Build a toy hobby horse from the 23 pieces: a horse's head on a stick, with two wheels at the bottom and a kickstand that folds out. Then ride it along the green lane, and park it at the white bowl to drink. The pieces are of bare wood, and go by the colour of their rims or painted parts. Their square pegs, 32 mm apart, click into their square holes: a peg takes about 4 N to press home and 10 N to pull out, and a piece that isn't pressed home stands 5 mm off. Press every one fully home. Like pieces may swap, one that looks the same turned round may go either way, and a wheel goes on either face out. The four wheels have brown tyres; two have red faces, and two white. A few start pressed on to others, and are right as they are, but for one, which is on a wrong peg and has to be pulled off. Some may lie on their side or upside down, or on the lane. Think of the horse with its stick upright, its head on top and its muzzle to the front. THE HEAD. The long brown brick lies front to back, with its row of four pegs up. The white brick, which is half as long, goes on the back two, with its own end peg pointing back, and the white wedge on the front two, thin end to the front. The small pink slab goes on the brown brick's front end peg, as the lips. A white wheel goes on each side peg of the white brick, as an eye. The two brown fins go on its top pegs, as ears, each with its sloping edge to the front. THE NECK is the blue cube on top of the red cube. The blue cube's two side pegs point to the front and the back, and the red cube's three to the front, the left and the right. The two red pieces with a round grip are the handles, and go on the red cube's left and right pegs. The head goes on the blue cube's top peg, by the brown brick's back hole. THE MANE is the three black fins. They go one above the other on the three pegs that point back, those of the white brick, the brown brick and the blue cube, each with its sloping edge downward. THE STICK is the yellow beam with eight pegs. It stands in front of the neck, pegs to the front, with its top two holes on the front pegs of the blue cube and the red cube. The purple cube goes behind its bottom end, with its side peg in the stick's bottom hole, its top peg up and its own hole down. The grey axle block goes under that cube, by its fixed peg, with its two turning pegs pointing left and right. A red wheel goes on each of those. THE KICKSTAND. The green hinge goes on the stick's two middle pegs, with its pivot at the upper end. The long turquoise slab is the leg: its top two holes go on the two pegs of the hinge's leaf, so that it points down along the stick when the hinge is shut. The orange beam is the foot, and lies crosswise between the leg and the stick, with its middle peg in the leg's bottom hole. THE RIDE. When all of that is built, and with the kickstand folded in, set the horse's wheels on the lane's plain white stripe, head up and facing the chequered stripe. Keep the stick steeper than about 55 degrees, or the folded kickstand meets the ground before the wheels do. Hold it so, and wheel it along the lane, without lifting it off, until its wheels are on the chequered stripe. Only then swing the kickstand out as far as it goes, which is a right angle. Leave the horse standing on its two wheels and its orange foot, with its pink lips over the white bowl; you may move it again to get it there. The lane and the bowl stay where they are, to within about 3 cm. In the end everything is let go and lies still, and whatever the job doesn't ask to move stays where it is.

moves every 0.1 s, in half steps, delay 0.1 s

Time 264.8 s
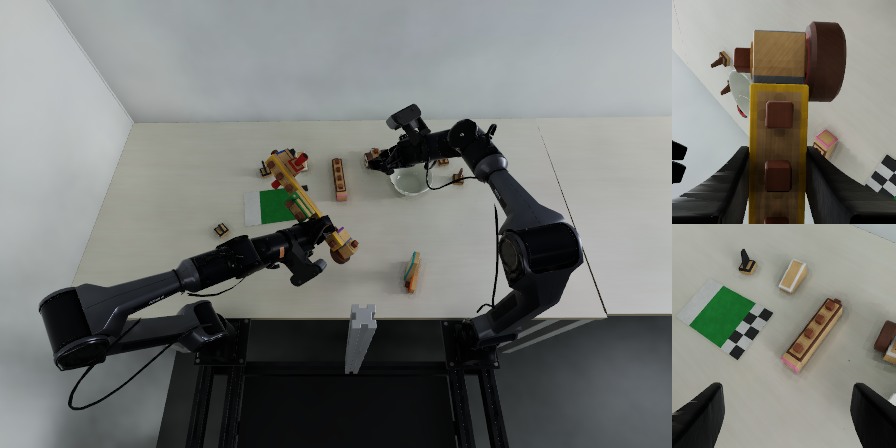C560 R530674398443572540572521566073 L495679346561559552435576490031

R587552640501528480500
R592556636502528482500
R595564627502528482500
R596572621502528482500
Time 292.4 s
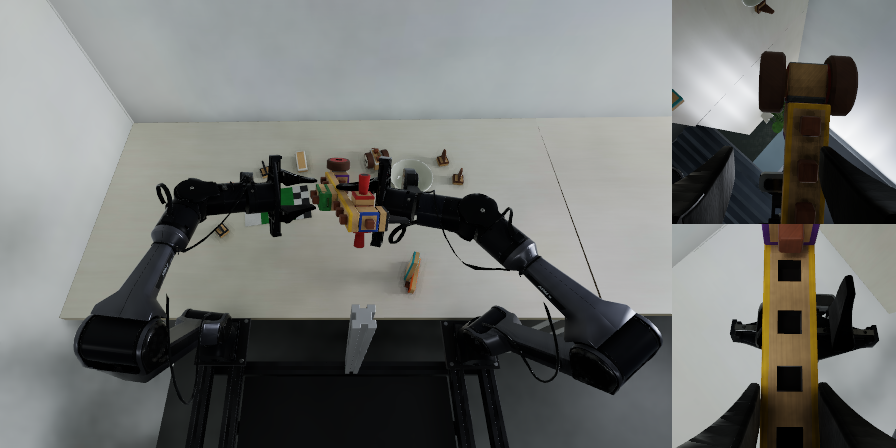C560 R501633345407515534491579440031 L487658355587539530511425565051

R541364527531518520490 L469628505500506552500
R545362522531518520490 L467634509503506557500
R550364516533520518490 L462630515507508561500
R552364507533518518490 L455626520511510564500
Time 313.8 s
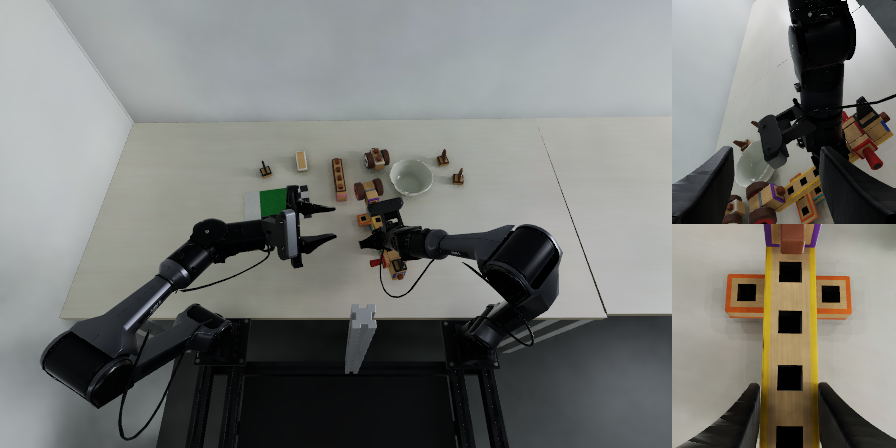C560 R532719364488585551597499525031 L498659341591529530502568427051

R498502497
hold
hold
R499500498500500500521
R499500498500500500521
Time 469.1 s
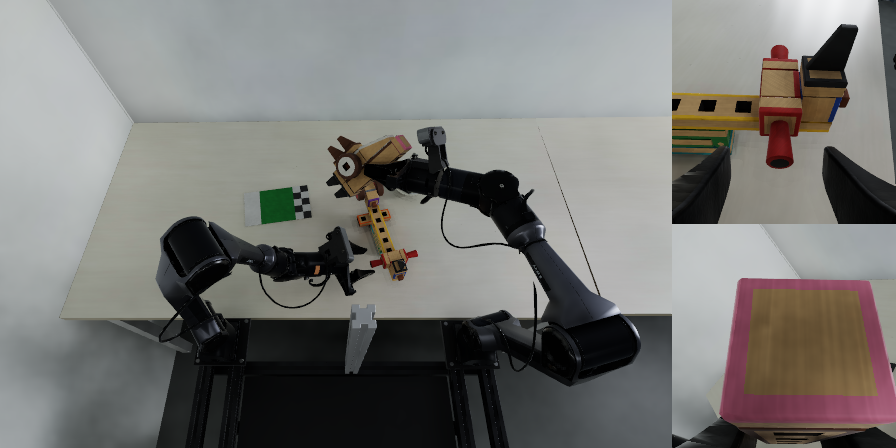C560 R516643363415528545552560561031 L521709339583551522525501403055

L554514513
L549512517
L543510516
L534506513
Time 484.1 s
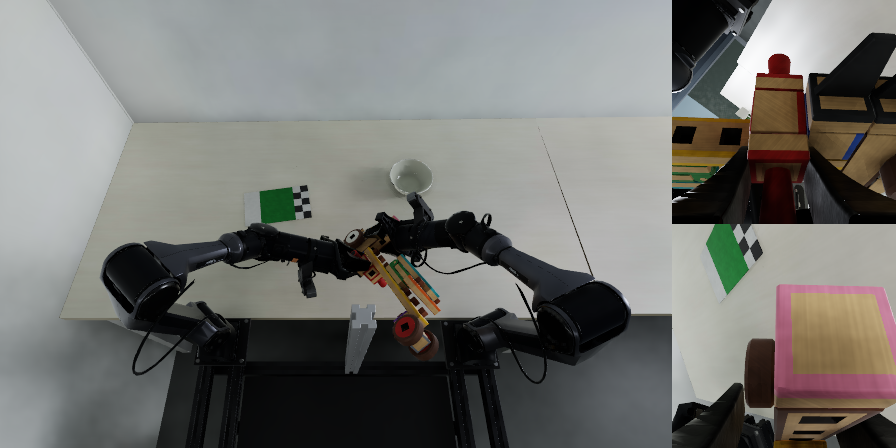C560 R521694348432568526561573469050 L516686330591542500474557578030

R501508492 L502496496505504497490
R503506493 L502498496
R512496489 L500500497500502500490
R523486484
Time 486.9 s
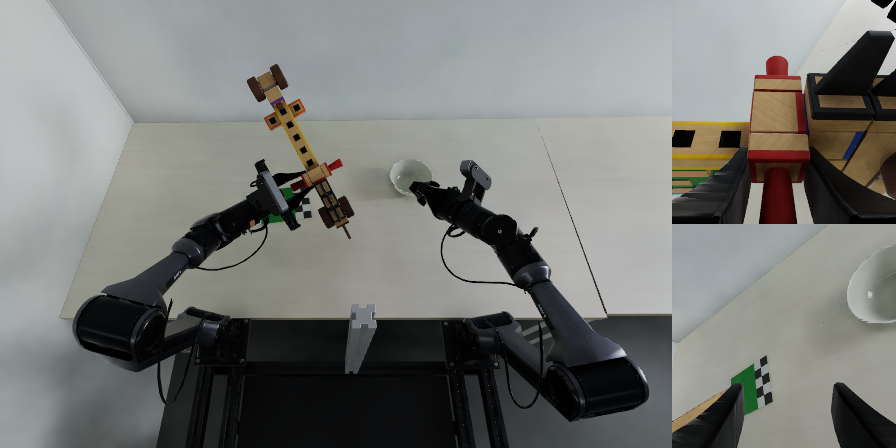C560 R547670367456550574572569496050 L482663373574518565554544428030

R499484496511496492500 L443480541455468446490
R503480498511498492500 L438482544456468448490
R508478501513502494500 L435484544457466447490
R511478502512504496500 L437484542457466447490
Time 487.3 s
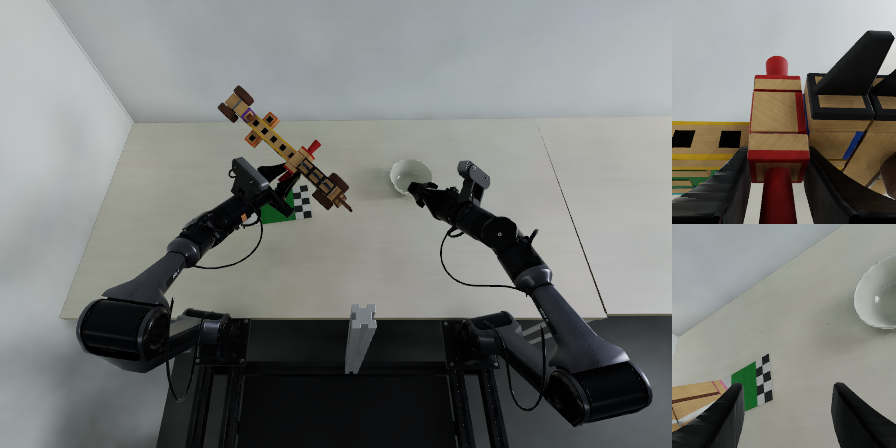C560 R547668367456549575575566501050 L473662379565516574575503434030

R508484501507504500500 L437486540459468446490
R506492498503502500500 L438488537461468445490
R501506492494498499500 L443488533464470442490
R496516488490496500500 L445490529466470441490
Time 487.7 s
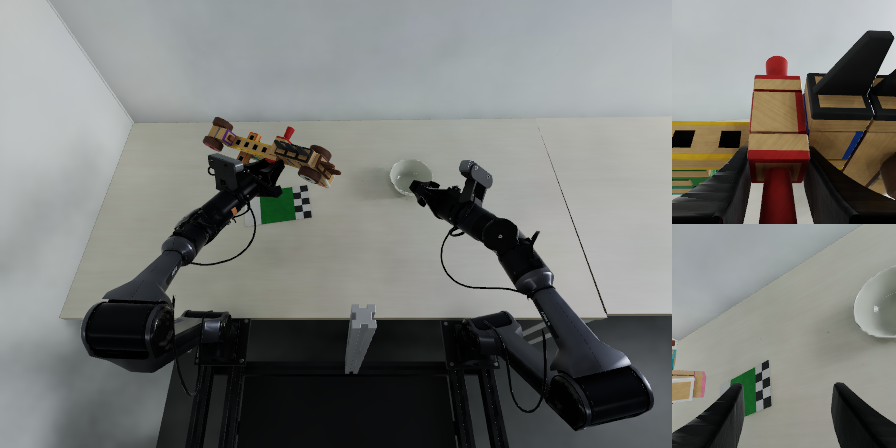C560 R547667367457547577575566502050 L464662384556516581580466451030

R492530481481494501500 L448490527466472438490
R489540478475492503500 L450490523468474437490
R487552468468492503500 L455488520471476435490
R483558463463490504500 L459486519473476434490
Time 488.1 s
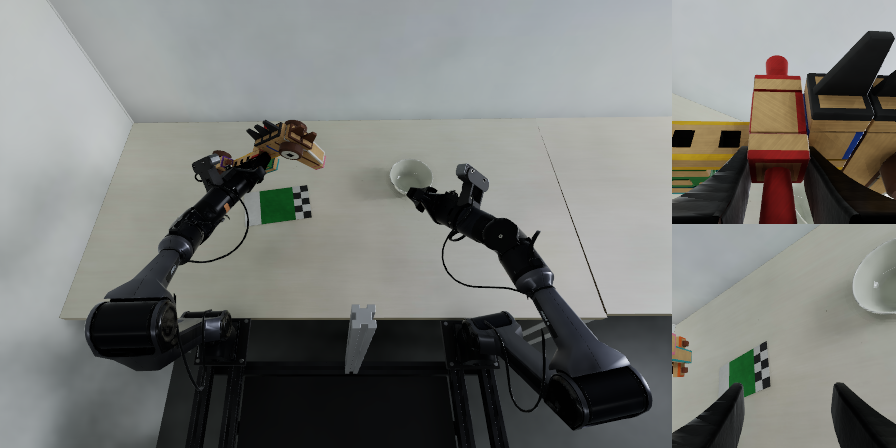C560 R545672363452555569574567498050 L455662388546515587564427478031

R482566454456488504500 L463486517474478433490
R483570446453486504500 L465490513476478431490
R486564442452488505500 L469496512479482436490
R487558440452490505500 L473502510483484441490
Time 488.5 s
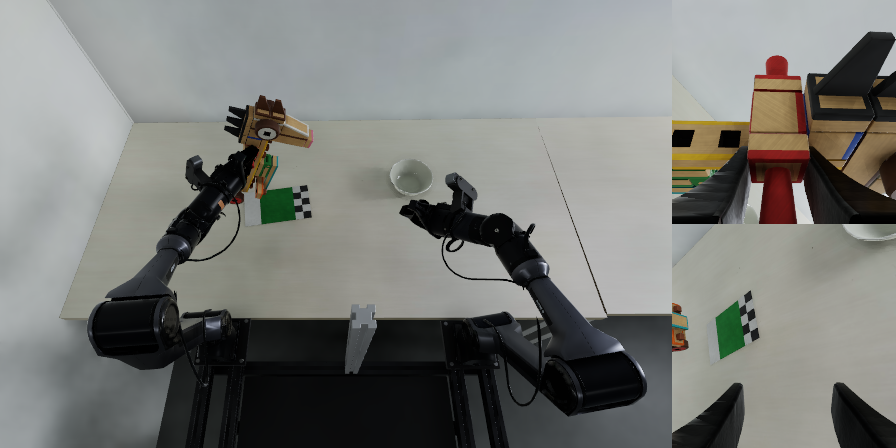C560 R542682355446568550573567487050 L450661390539511591532405498031

R492542457465494503500 L482514506489490461490
R498526472478496501500 L491522501495496479490
R501512487490500500500 L497518500503500493490
R503508493 L500512500
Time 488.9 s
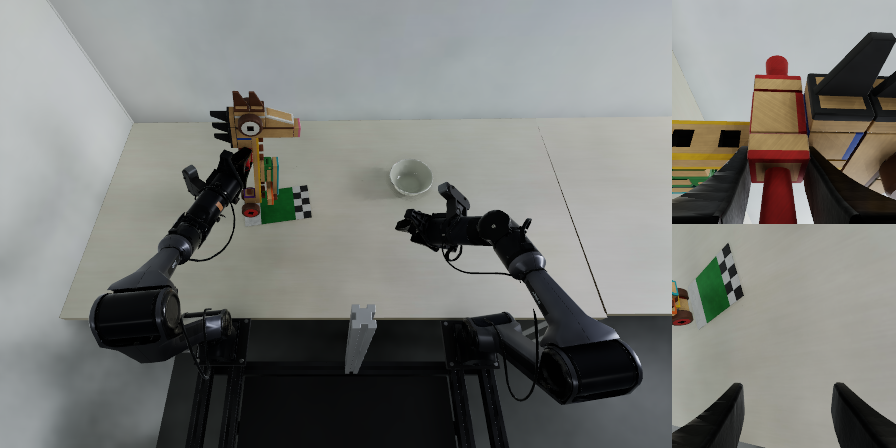C560 R540687349444574538573566480050 L447666390535512593513401507031

R505506497 L503500500507502503490
R505506497 L503492500505502504490
R504506495 L503488500505502504490
R502506496 L503488500505502504490
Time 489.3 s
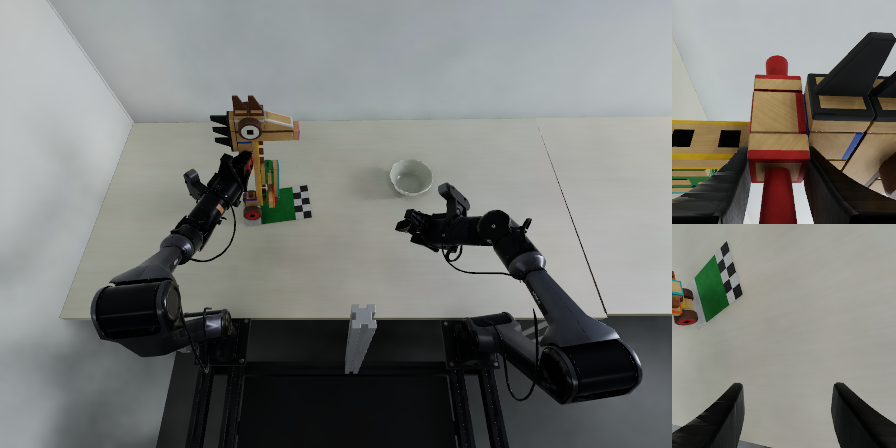C560 R540687349444574538573566480050 L447668390535511593513401507031

R503506498 L503488500505502504490
R502504499 L503488500505502504490
R500504497 L503490500505502504490
L503490500505502504490
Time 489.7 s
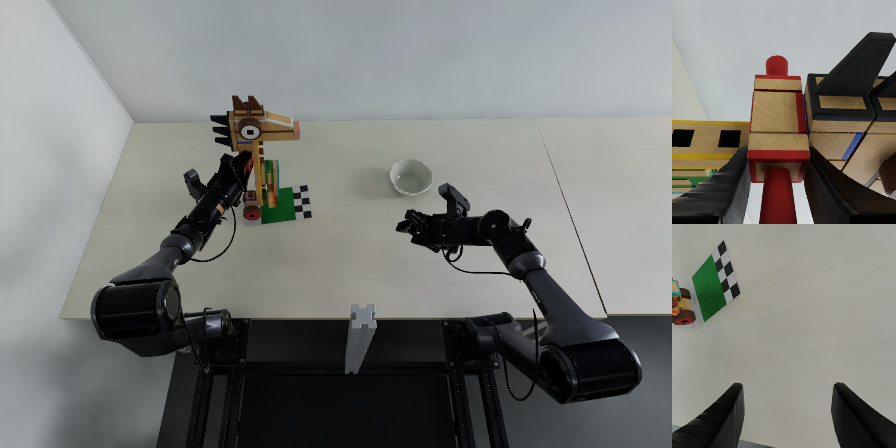C560 R541687349444574537573565479050 L447668390535511593514401507031

L503490500
L502492499
L502494499
L502496499
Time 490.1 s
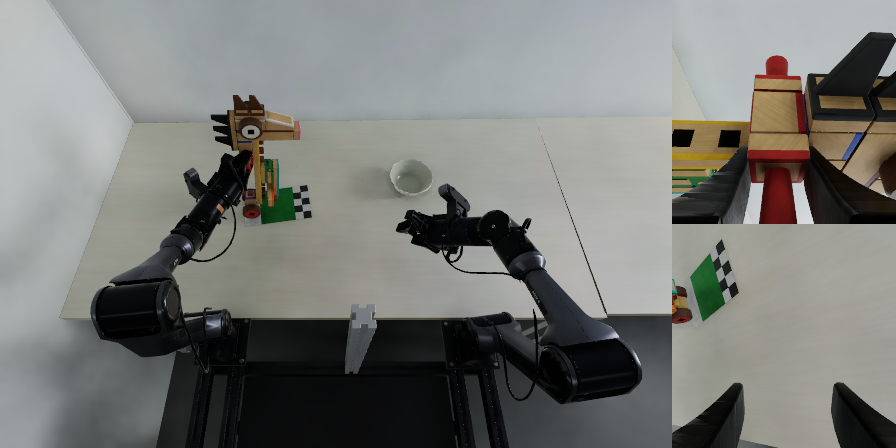C560 R541687349444574537573565478050 L447667391536510593515401505031

hold
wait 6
L498510501
L498518501497498500490
L501524502
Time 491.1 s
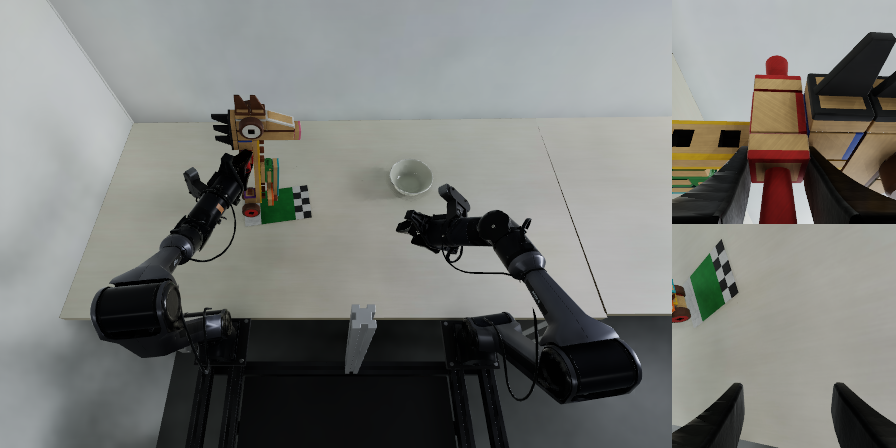C560 R541687349444574537573565478050 L447666390536509593516401503031

L498532501497496500490
L498538501
L500534500
L502528499
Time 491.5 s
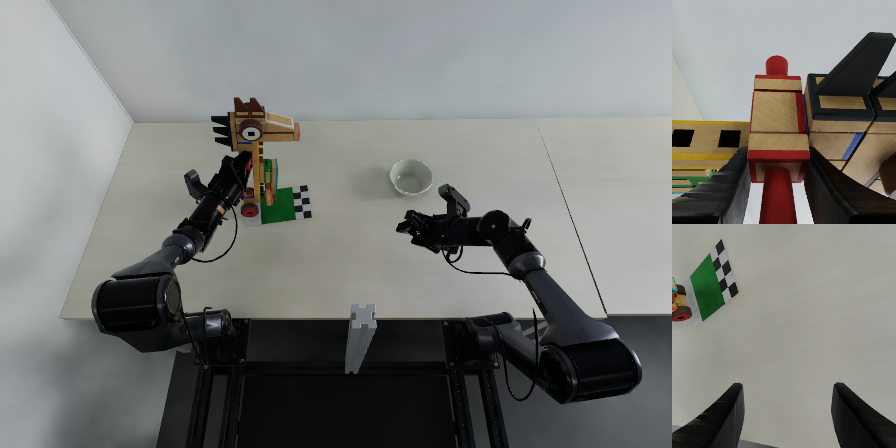C560 R541687349444574537573565478050 L446668391534509594517401503031

L503524498
L503522498
L503524498
L503522498
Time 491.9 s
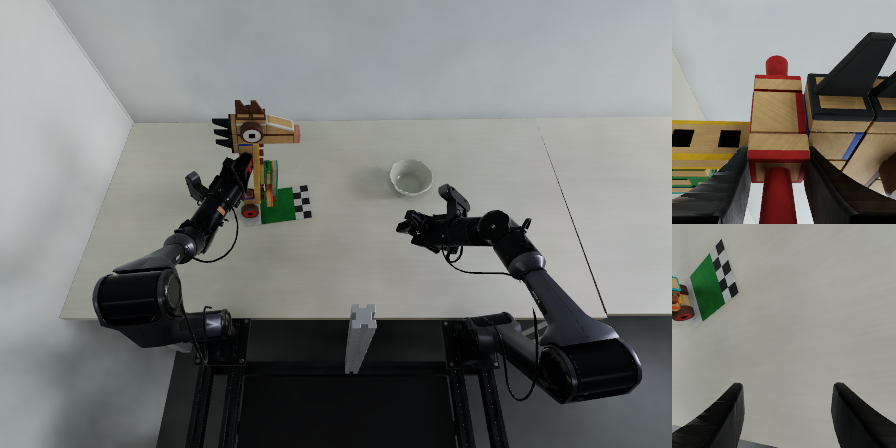C560 R541687349444574537573565478050 L446670391534509594517401503031

L503520498
L503518498
L503516498
L503516498
L503518498
L503516498
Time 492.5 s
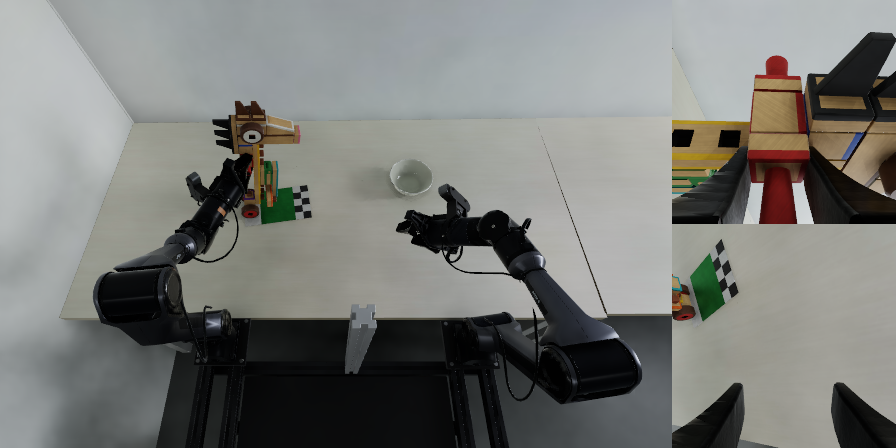C560 R541687349444574537573565478050 L446670391534508594516401503031

L503516498
L500514497
L499514498
L499514498
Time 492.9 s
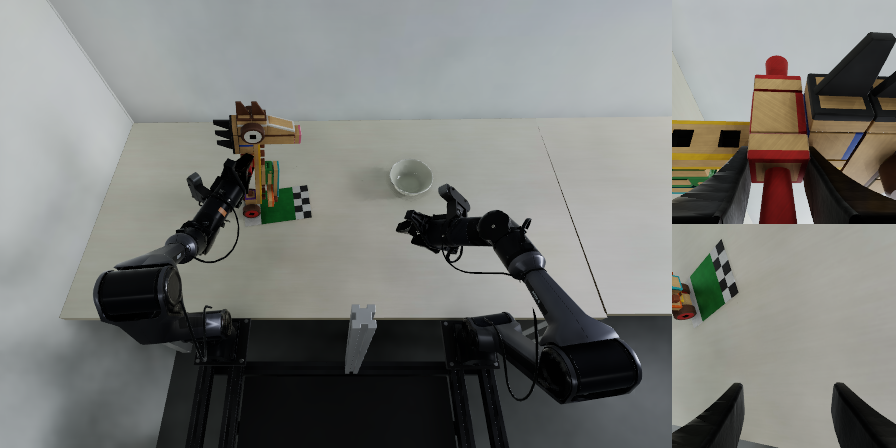C560 R541687349444574537573565478050 L447670391534507594516401502030

L507514500
L514514502
L522512504
L526510506
L532512507
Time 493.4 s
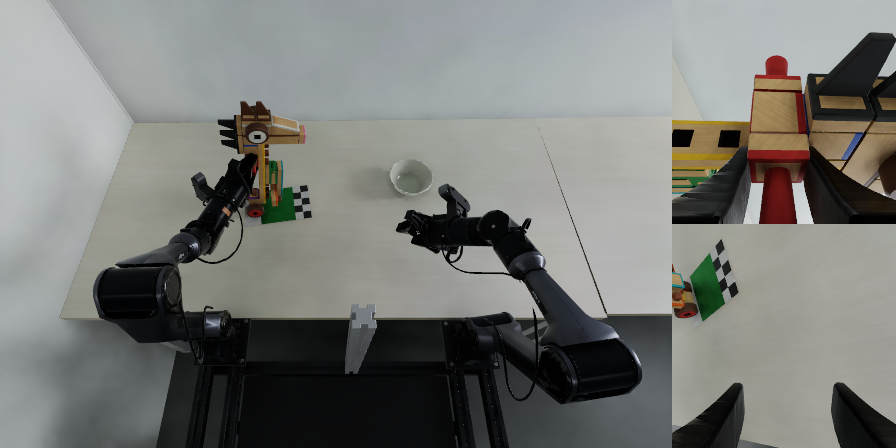C560 R541687349444574537573565478050 L451670391535507593516401501030

L533512508
L539512509
L539512509494498502490
L541514510494498502490
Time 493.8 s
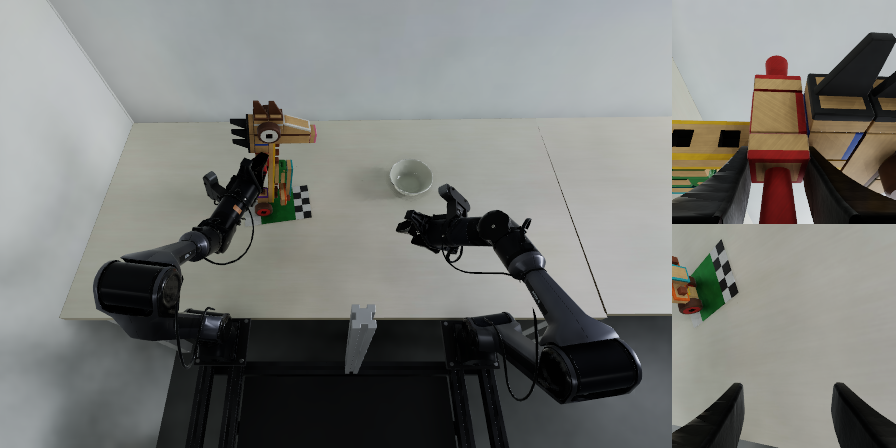C560 R541687349444574537573565478050 L457670392535507593516401501030

L544514510494498502490
L547514511
L547512511
L547514511
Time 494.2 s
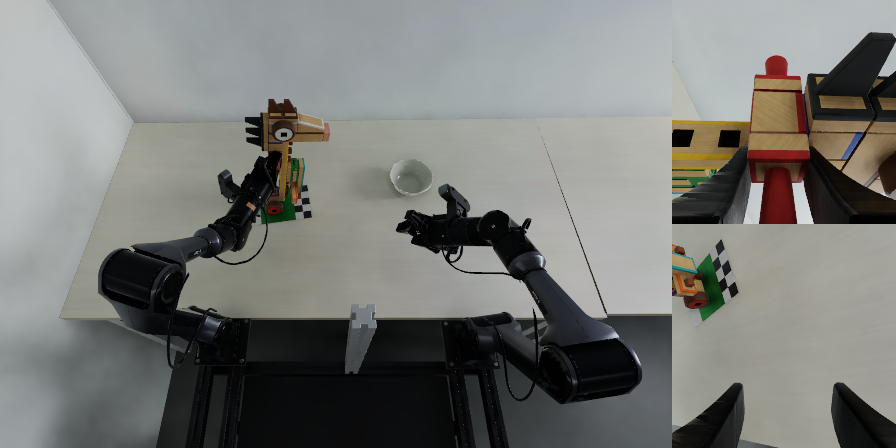C560 R541687349444574537573565478050 L465670393535506594516401501030

L549514510
L550514509
L550514509
L546514509
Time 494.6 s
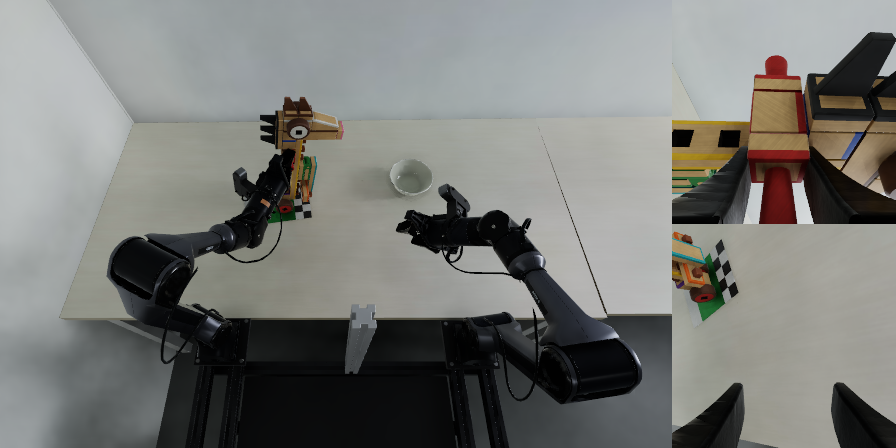C560 R541687349444574537573565478050 L473671395534507594517401501030

L542514507
L530514504494500499490
L524516503
L522516504
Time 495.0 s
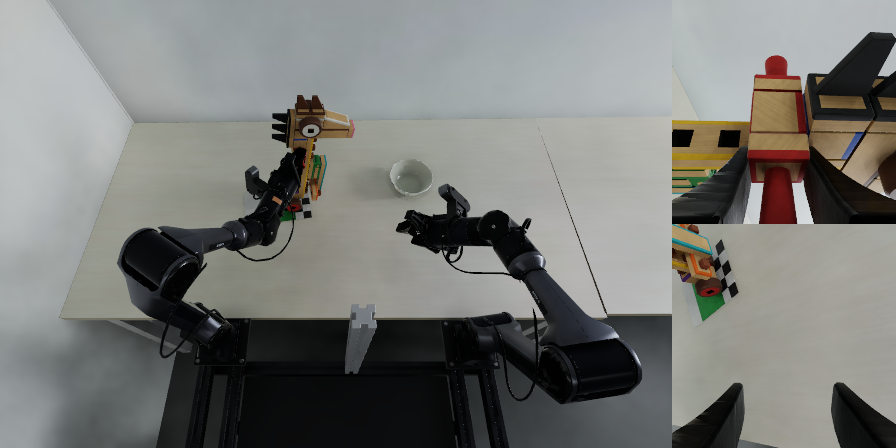C560 R541687349444574537573565478050 L479671396534506594517401501030

L524514503
L521516502494502502490
L520516501494502502490
L521516502494502502490
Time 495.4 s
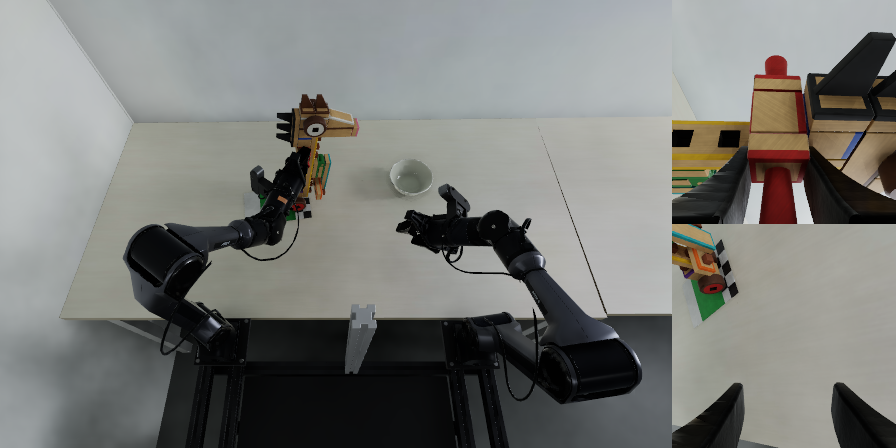C560 R541687349444574537573565478050 L481671396533506594516401500030

L521516502494502502490
L516516501493502500490
L510516500494502502490
L509516499493504500490
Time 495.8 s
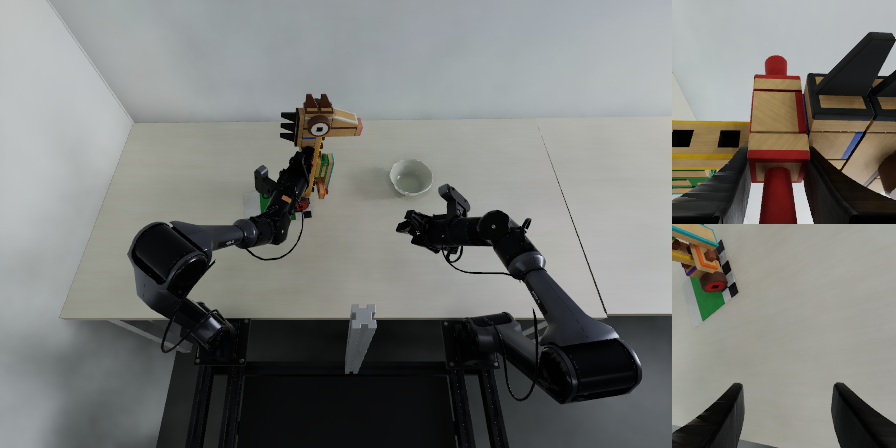C560 R541687349444574537573565478050 L483671397533506594517401500030

L509516499493504500490
L509516499494504502490
L507516500493504500490
L507516500493504500490
L506516498493502500490
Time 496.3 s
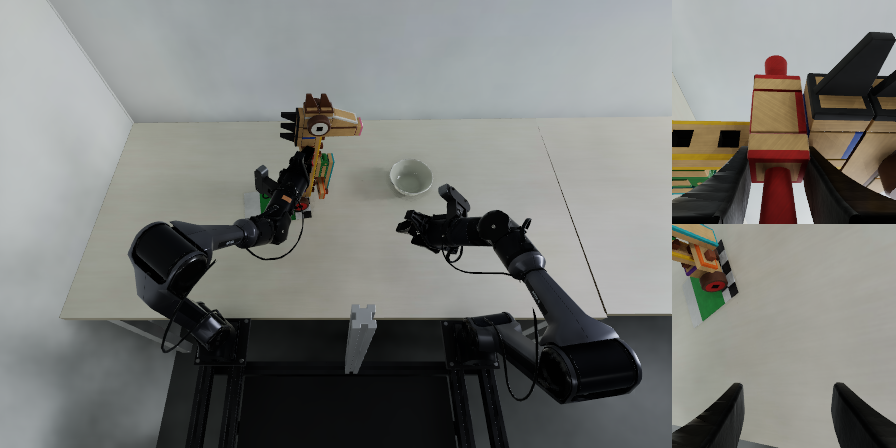C560 R541687349444574537573565478050 L483670397533506594516401501030

L503514498494502502490
L502514499
L502514499
L500512497
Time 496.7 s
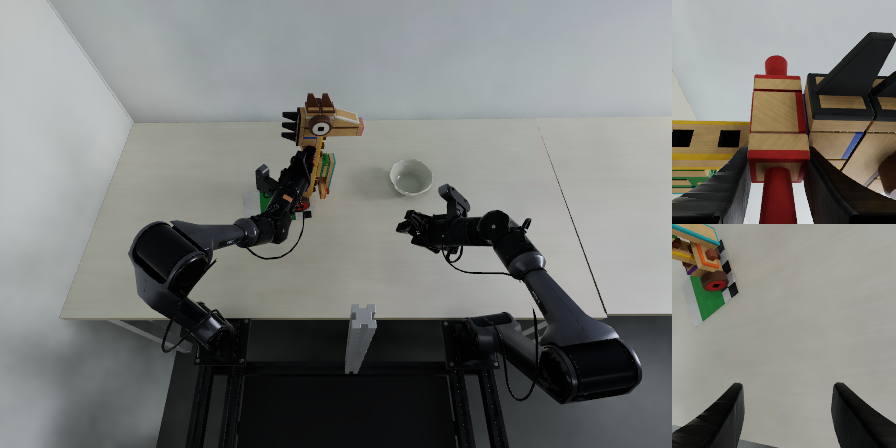C560 R541687349444574537573565478050 L484671397534506594516401501030

L499512498
L499512498
L499510498
L499510498
L499510498
L499508498
L499508498
L499494498
L500482500502500499490
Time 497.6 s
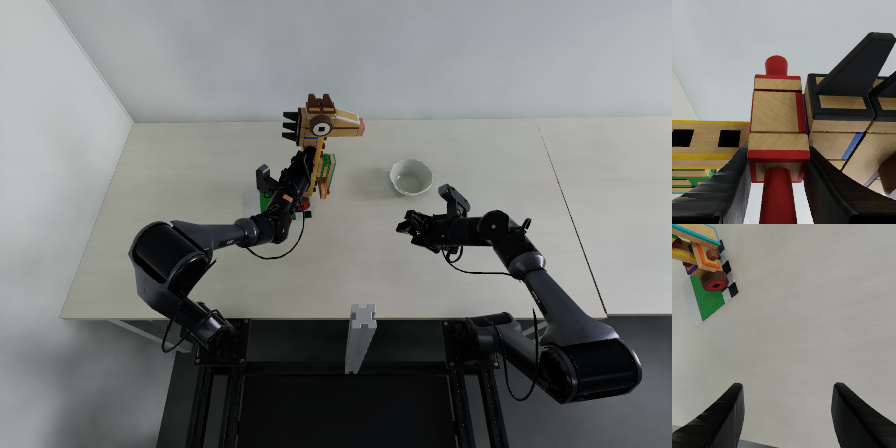C560 R541687349444574537573565478050 L484671397534507594517401501030

L500466500
R498500501 L498452501
R497498510503502500500 L498430501505496497490
R497496520506506501500 L500408503509496496490
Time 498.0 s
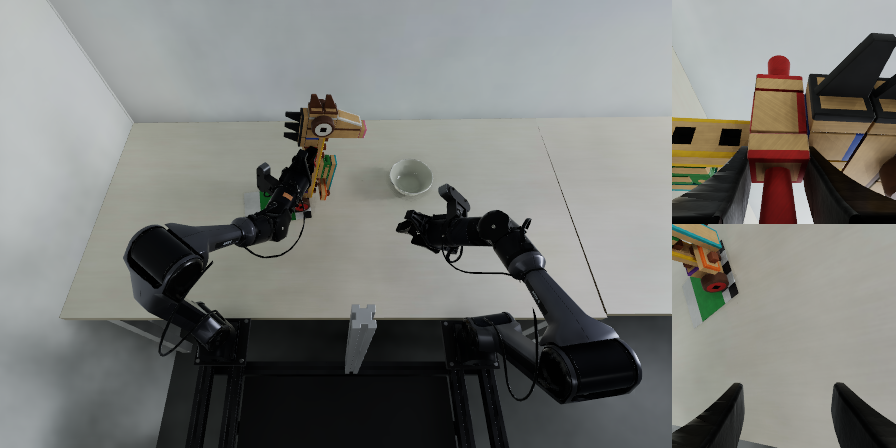C560 R541687349445574537573565478050 L485671396535513593519402507030

R493486556516518501500 L507376507520494486490
R488478590522528504500 L519346509530492476490
R483462615533538508500 L524322510538488471490
R479446625540542511500 L521300509546486468490
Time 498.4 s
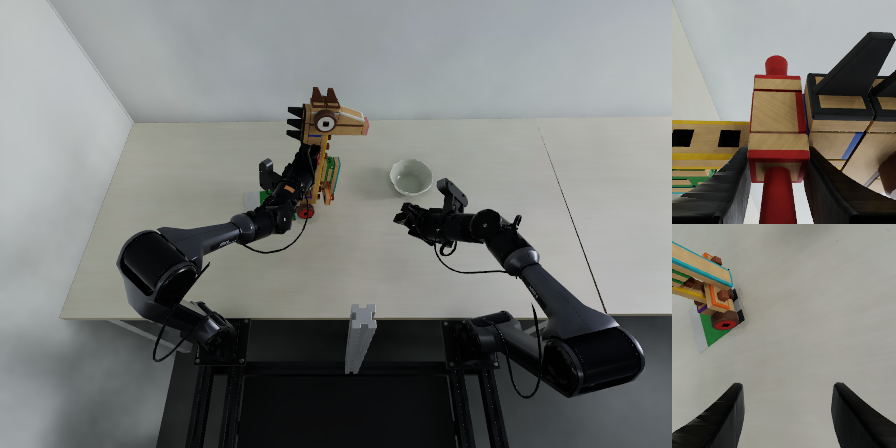C560 R539686360450570551570567477050 L489667396535518592512402515030

R474432622544542518500 L513286508550482467490
R469422615547542521500 L505284504550480467490
R464412601550538526500 L498288497545478466490
R462404588551536527500 L490296490542476465490
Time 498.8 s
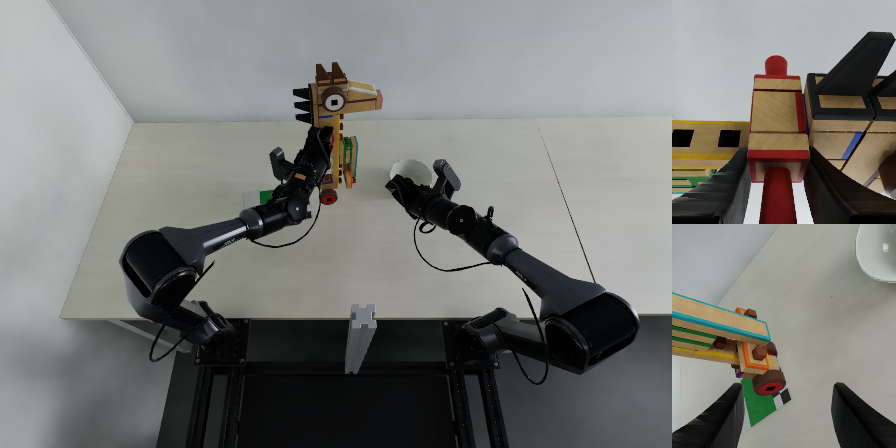C560 R534677378459551576559578479050 L497650397534505594497400507030

R455394568553532536500 L486308483537476466490
R454390552554526535500 L481318479533478467490
R460398533547522535500 L475334479528478470490
R463408521543518533500 L471348479525480473490
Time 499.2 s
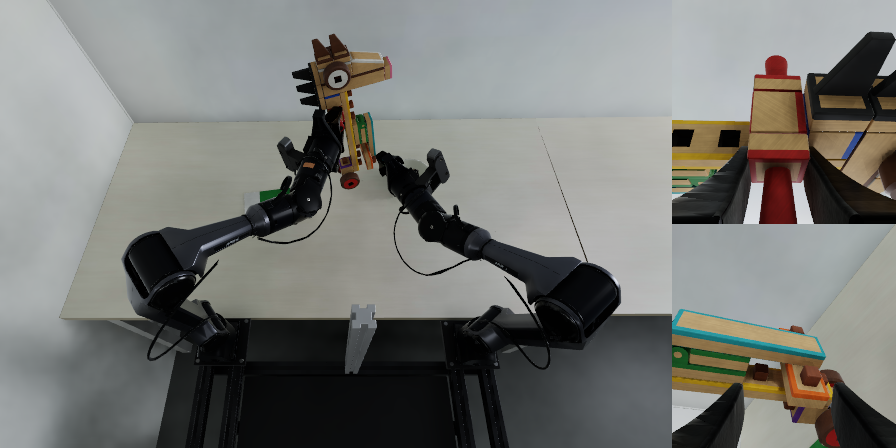C560 R526663387466521592541591495050 L502635395530497595481402503030

R473424510534512527500 L464364481524480478490
R481438504526510523500 L463376482523480481490
R490460503515506514500 L459390487524482488490
R495476503509504509500 L459400490524482493490
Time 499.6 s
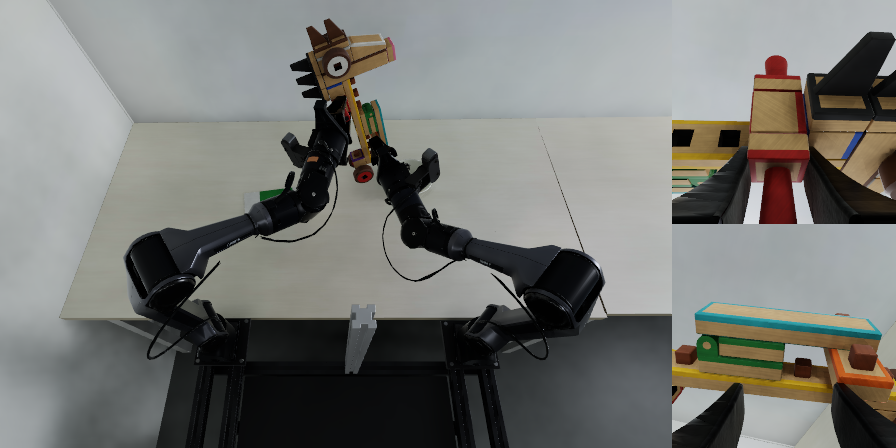C560 R522653388470502595530595507050 L503629394527495596473404502031

R498486504 L457406491523484494490
R498490504 L457408491524484495490
R498490504 L457408491525484494490
R498490504 L459406490525486494490
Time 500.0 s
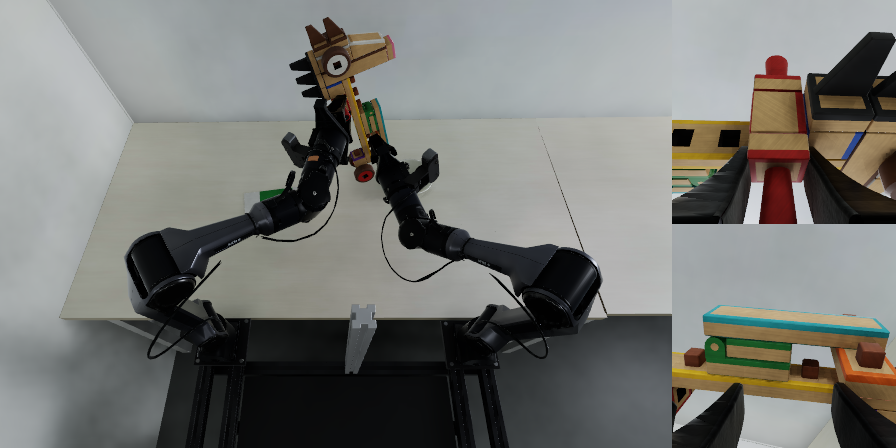C560 R522653388471501596529595508050 L503628394526494596473404502031

R498492504 L460418492523486494490
R500494503 L467438492517490496490
L479464495510492497490
L493488497
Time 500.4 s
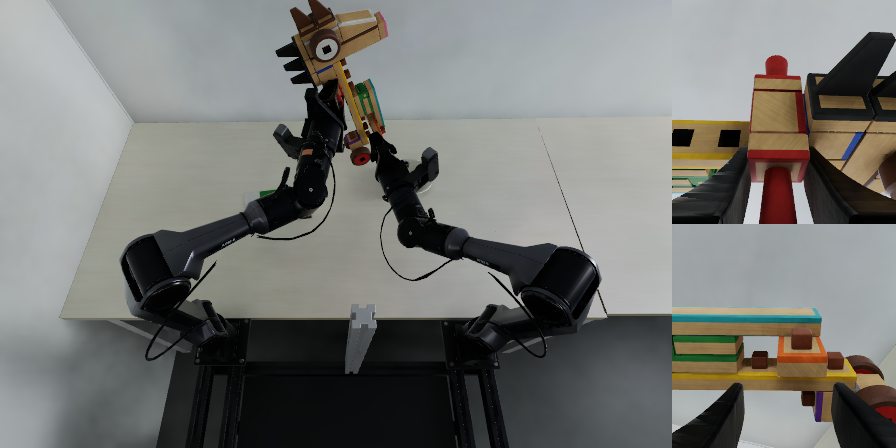C560 R522652389471500596528596508050 L499617393521485597471405491031

L503504500
L506508501
L506508501
L506506501
R498498514503498498500 L506506501
R496498530505496497500 L503506500
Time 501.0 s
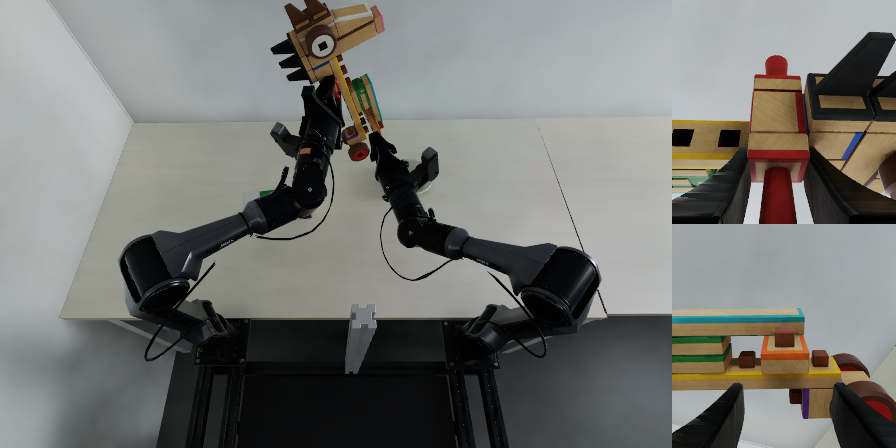C560 R521652389471500596528596508050 L498616393519483597470405489031

R493496542 L503506500
R488498545 L503506500
R486500542 L503506500
R488502538 L501504502
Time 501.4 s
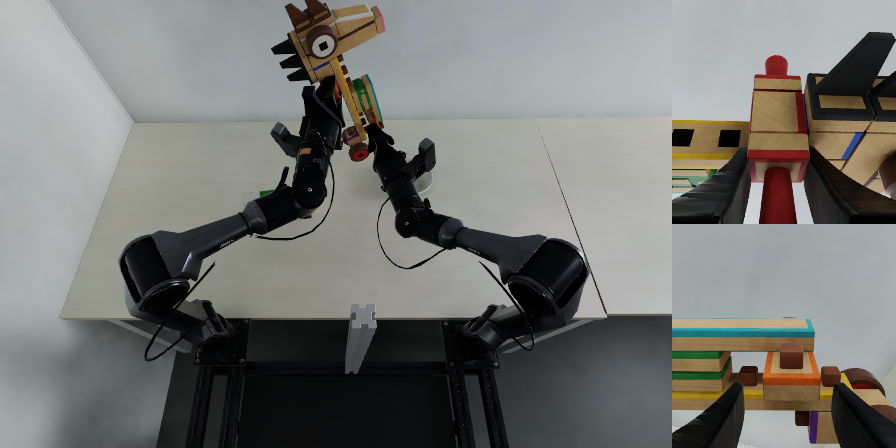C560 R520651396470498596528595511050 L498616393520483597470405490031

R491504529 L501504502
R492504520
R496504512
R499504506
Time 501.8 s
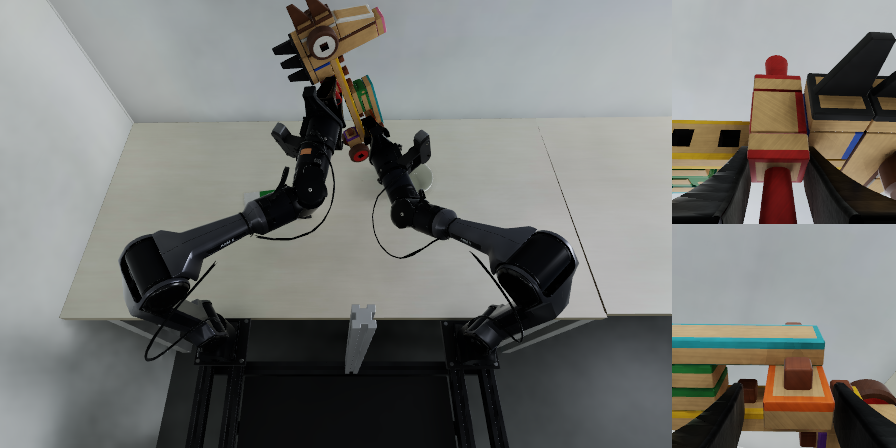C560 R519651400470498595528595511050 L498617393520484597471405490031

R500504503
R501504502
R501504502
R501504502
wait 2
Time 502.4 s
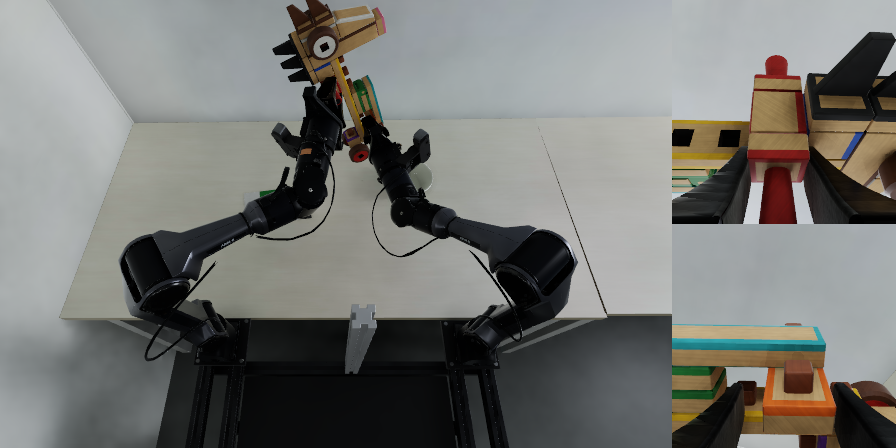C560 R518651400470498595529595511050 L498617393520484597471405490031

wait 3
R500502497
R501504494
R501506494
R501506494498502501500
R501506494
R501506494
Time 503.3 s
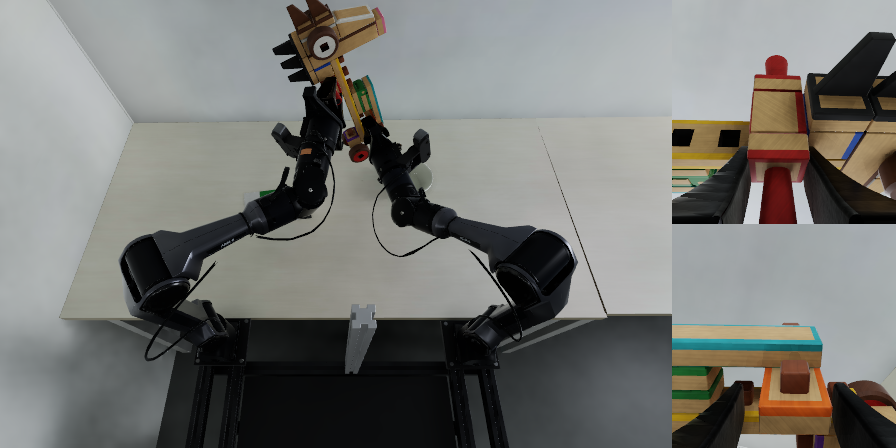C560 R519652401470499595529595510050 L498617393520484597471405490031

R501504494
R501504494
R502502496
hold
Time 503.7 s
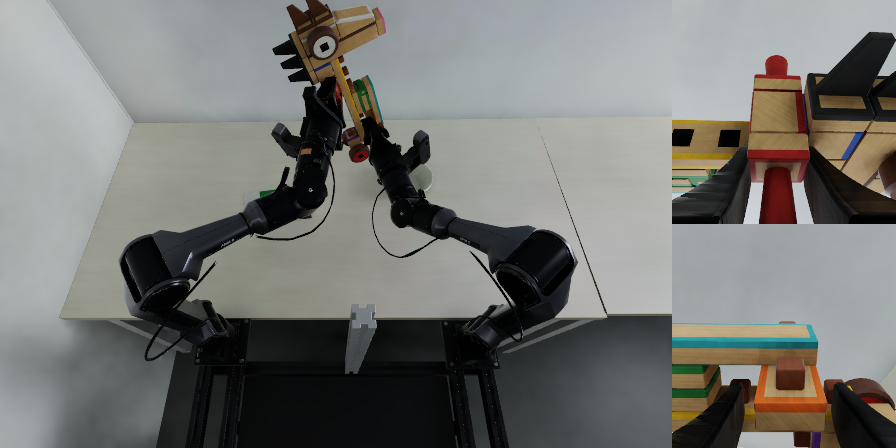C560 R519652400470499595528595510050 L498617393520484597471405490031

hold
hold
hold
hold
R500498500500500500460
